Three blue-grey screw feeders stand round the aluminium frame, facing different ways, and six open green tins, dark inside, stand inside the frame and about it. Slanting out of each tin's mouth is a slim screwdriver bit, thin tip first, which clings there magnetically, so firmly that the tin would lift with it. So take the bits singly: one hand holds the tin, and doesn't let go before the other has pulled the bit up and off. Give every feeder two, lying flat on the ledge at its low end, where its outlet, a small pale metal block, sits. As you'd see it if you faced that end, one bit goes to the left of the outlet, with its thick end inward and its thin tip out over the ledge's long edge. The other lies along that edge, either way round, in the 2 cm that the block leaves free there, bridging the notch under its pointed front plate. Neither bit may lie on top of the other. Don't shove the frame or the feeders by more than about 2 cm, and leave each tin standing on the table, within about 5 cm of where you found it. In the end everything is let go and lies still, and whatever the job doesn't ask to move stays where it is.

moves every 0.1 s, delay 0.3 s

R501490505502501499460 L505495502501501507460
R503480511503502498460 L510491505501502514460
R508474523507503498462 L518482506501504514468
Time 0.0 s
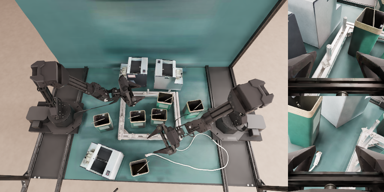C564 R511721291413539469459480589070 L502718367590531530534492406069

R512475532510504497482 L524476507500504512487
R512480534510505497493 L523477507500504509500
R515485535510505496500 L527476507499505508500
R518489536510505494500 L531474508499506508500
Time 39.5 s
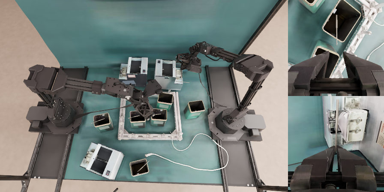C564 R563725411474597497404474508002 L508700329538593500549480415024

R505497501 L503505500
R506493500 L501504500
R507485501 L500505501
R508477503 L500504501
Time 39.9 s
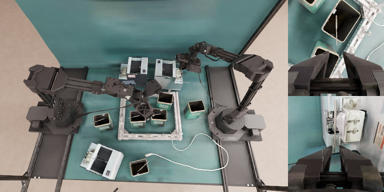C564 R563725411474596498404474507011 L509700329538592500549479415024

R502465499502504503500 L500505501
R497456496503506506500 L500505501
R495459496503506506500 L500504501
R490467486502506507500 L500503500
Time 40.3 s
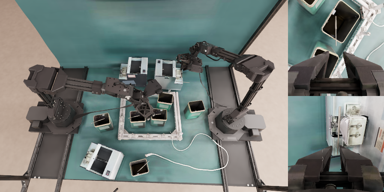C564 R564723408476597494403476506011 L509700329539592500549479415024

R484473477501508509500
R480475469501508510500
R480481466500509511513
R481484464499510512513
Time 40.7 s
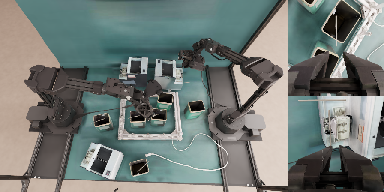C564 R562712404470595497405470513011 L509701329538593500549480415024

R482487466498511512507
R483489464497512512500
R483492463496512512500
R486493469496511511500
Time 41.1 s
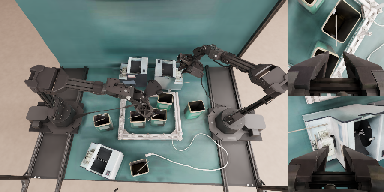C564 R555707392459591500411460522023 L509701329538593500549480415024

R487496469495512511500
R488496467493514512500
R491497474494511509500
R491498474493512509500
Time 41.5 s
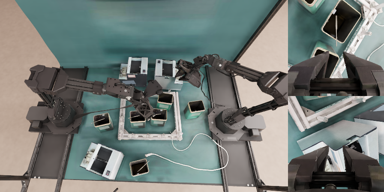C564 R549705379448585502420450534023 L509701329538593500549480415024

R491500472491514510500
R489500470489516511500
R489500469488517511500
R488499473487517510500
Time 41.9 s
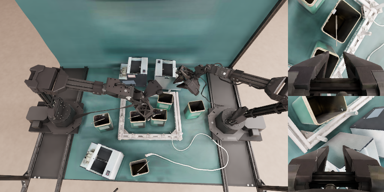C564 R546705368439579503432445549023 L509701329538593500549480415024

R488500475487516510500
R487499478486516509500
R486498479485517508500
R484497479484516508500
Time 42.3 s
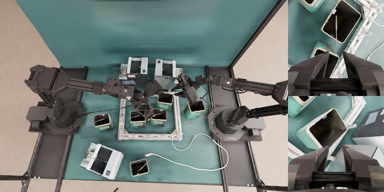C564 R541705357430571505449446567023 L509701329538593500549480415024

R483496480485516507500
R481496480484516507500
R480497479484515506500
R479496477483514505500
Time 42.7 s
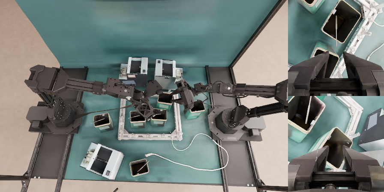C564 R536705349424565506468455583023 L509701329538593500549480415024

R478495476482514505500
R476492474483514505500
R476490475485512505500
R480492480489509504500
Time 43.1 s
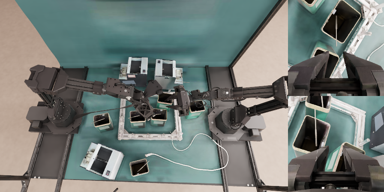C564 R530704340420560506485471595023 L509701329538593500549480415024

R483494485491508503500
R485495488492507503500
R486495489493506503500
R487494490495504503500
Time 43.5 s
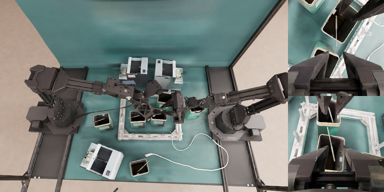C564 R524704331419558506498487599023 L509701329538593500549480415024

R489495492497503503500
R490495496499503503500
R491496498499502502500
R491497497499501503500
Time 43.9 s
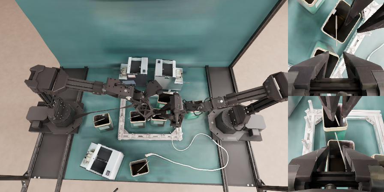C564 R522704327418557506504496600023 L509701329538593500549480415024

R490498496498502503500
R491499496
R493498498
R493495501
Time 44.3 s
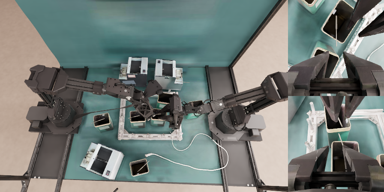C564 R521705325418556506507500600023 L509701329538593500549480415024

R493495502
R494495503
R494494503
R494493502
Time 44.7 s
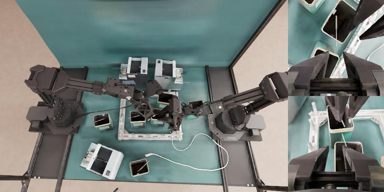C564 R520706323417556506506500600023 L509701329538593500549480415024

R495496503
R496497502
R498498502
R499499501
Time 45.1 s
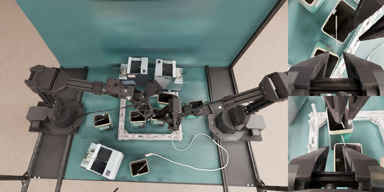C564 R519705324417555506507499600023 L509701329538593500549480415024

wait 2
R500507499 L501503500499499500500
R499515497 L502507499
R500520498 L503509498
R503521498502497499500 L503511498
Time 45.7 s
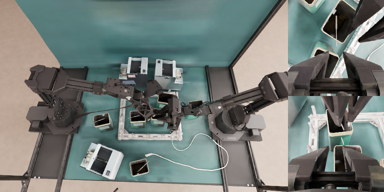C564 R518705324416554507508500600023 L509701329538593500549480415024

R505522498502497498500 L502512498
R505521499502498498500 L502511498
R505516500 L500510499
R506514500 L499508499
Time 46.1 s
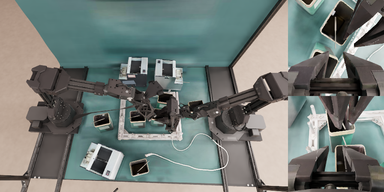C564 R517709323416553506508502600023 L511703329538592499550479416024

R506514500 L498505498
R506514501 L498504499
R505511501 L497504498
R506511501 L498503499
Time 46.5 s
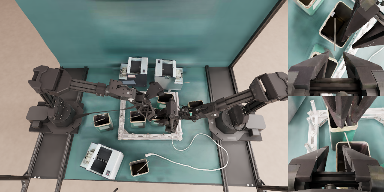C564 R517713323416554506507501600023 L511705328539592499550479416024

R506512501 L498504498
R506511501 L498502499
R506508500
R506507500
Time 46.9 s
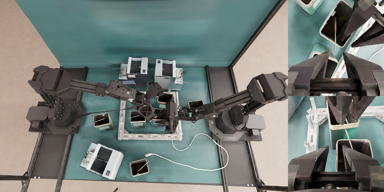C564 R517715323416554506507501600023 L511705328538592499550479416024

R506506501 L500500498
R506505501501500499477
R506506501501499499477
R504504500501499499489
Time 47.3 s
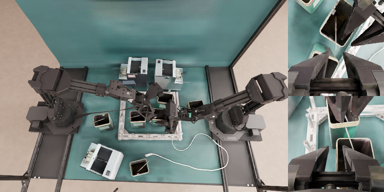C564 R517716323416554506507501600023 L511706328538593499550479416024

R503504500
R503503500
R503503501
R502504500
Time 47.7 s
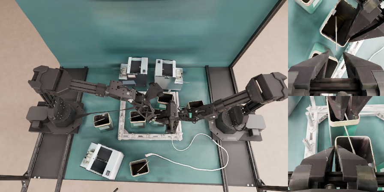C564 R517717323416553506506500600002 L511706328538593499550479416024

R502504500
R502504500
R502505501
R502505500
R502505500
R502504500
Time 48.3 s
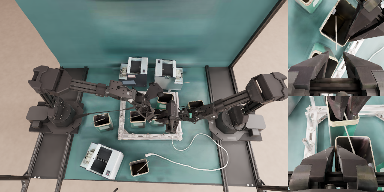C564 R518717323415553506506499600002 L511706328537593499550479416024

R502505500
R502504500
R502505501
R502505500
R502504500
R502504500 L502506500500498500500
R501504500 L505510500
R501503500 L505513499501498500500
R502504500 L504510500
R501504500 L503509500
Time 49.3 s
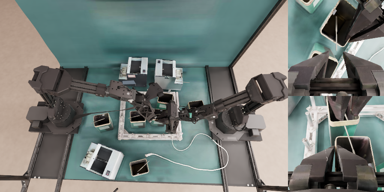C564 R518717323415553506506499600002 L511707328538593500551479417024

R502504500 L502508500
R501503500 L502509500
R501503500 L502508500
R502504500 L501508500
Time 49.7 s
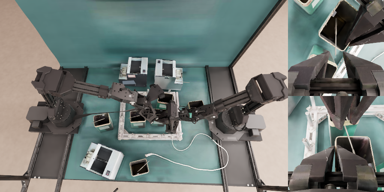C564 R518717323415553506506499600002 L513710328538593501552479417024

R501503500 L502509501
R502504500 L501507500
R501503500 L500505501
R502504500 L500502501
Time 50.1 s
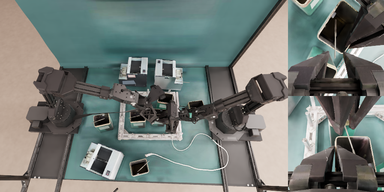C564 R518717323415553506506499600002 L514712328538593501552479417024

R501503500 L499502501
R502505500 L499502501
R502504500 L499502501
R502504500 L499502501
R502504500
R502504500 L499502501
R501503500 L499501501
R501504500
R502504500
R501503500 L499501500
R502504500
R502504500 L499501500500499500477
R502504500 L499501500500499500477
R501503500 L500500499499500500489
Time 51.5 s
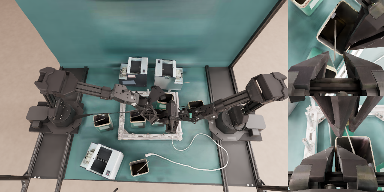C564 R518717323415553506506499600002 L514713328538593501552479417024

R502504500
R501503500
R501503500
R501503500
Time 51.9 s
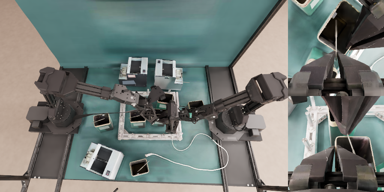C564 R518717323415553506506499600002 L514713328538593501553479418002

R501503500
R502504500 L498497499
R502504500 L497495498
R501503500 L494491497
R501503500 L491487496
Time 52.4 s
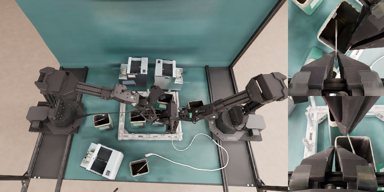C564 R518717323415553506506499600002 L514713328538593501553479418002

R502504500 L490473497
R502504500 L490463498501499501499
R502504500 L492458508502496500499
R502504500 L492455516502494498499
R501503500 L491455521502492498499
R501503500 L487459528503490498499
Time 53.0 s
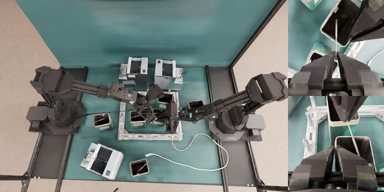C564 R518717323415553506506499600002 L510707328535594501554481418002

R502504500 L483464533503488499499
R502504500 L481467536503487499499
R502503500499501499523 L479472536504486498499
R502501500499501499523 L477477537505485498499
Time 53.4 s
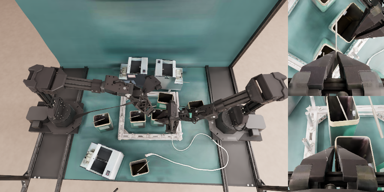C564 R518717323415553506506499600002 L506696333534594506560483422002

R500499500500500499516 L474482536505486499499
R498495500 L470492536505485500499
R497494500 L469497536505485500499
R496492500 L468501535506485500499
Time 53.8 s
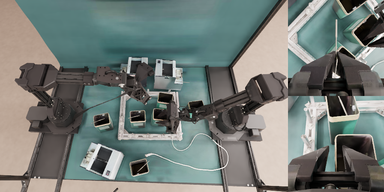C564 R519719323417555506507500600023 L499688345533593515572486432002

R496488500 L469505533506485499499
R496484500 L469509533506486499499
R495480499500500503500 L468511533506486499499
R494473499499500504500 L468514533507486499499
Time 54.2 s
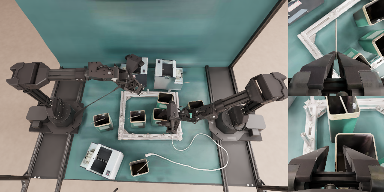C564 R519719323418557506507500600024 L490687356530592525582489444002

R493468499499500504500 L469515531507486499499
R492464499499500505500 L469517531508487499499
R491465499499500505500 L471518532508487498499
R491467499499501505500 L472519533508486498499
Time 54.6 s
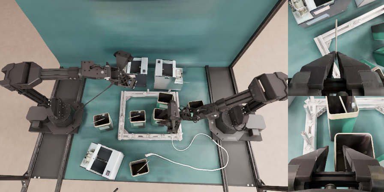C564 R520717323419558506506499600024 L480691366526590535590490457002

R491469499499501505500 L474518532508487498499
R478470497498497504500 L477518533509487498499
R464471492498493503500 L480519535509487497499
R460474493499492502500 L484517532509489497499
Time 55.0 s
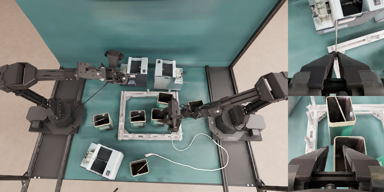C564 R520711324419558506506498600024 L471697376523586546595490472002

R457480497500494503500 L490520531508490497499
R456482497500495503500 L494522529507491498499
R457484496500496504500 L496522527506492499499
R466485498501497504500 L496517521505494499499
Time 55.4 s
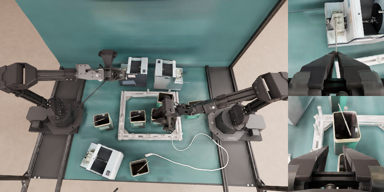C564 R511705321419558499499500600024 L465703387520580557598486485002

R472486499500498505500 L501516515504496500499
R475487500499499504500 L504517511503498501499
R477486500499500505500 L505517508
R482486501499500505500 L502513506
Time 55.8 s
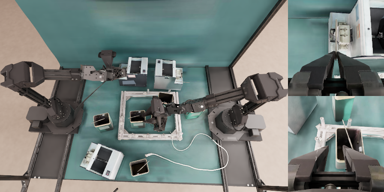C564 R500705320419559495494500600024 L465709394518575563598482493002

R484487501499500505500 L500506505
R484487501499500505500 L499503504
R485487502499500505500 L498503504
R487488502499500505500 L498503504
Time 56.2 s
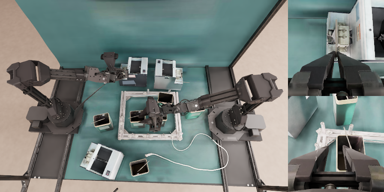C564 R496706319419559494492500600024 L467713396518574564598482494002

R487488502499501505500 L498502504
R489489503499501505500 L499501503
R490491503499502505500 L498501502
R491488502499502505500
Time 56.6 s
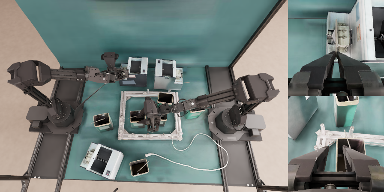C564 R493707319419559493491499600024 L467713396517574565598483493002

R491486502498501505500
R492484500498501505500
R492484501499501505500
R493486501499501505500
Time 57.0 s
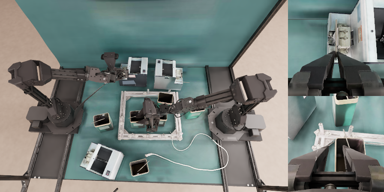C564 R493709320419559494492499600024 L467714397517574565598483494002

R493485501499500505500
R495488501499500504500
R496489502500501504500
R498492501
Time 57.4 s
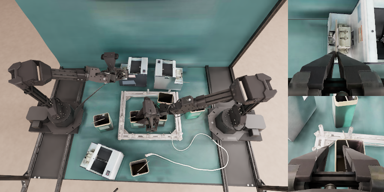C564 R492708320419558494493500600024 L467714397517574565598483494002

R499494499
R500496498
R500497499
hold
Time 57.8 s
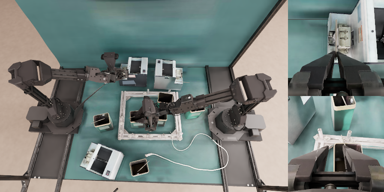C564 R491706321418556495493500600024 L467714397517574565598483494002

hold
hold
hold
hold
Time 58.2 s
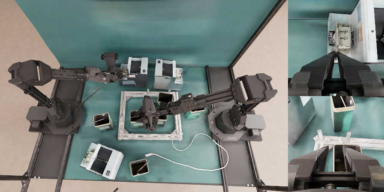C564 R491705321417556495494500600024 L467714397517574565598483494002

hold
hold
L496502501500501499499
L490505502500503499499
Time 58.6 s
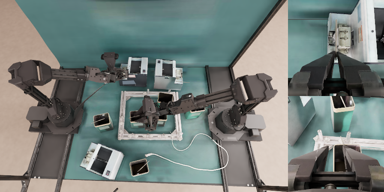C564 R491705321417556495493500600024 L467714397517574565598483494002

L490509502
L493511502
L496514500
L497516500
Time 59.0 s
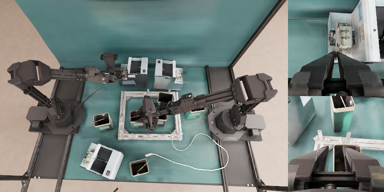C564 R491705321417556495493499600024 L466715397518574565598483492002

L497515500
L497514499
L497512499
L498512499
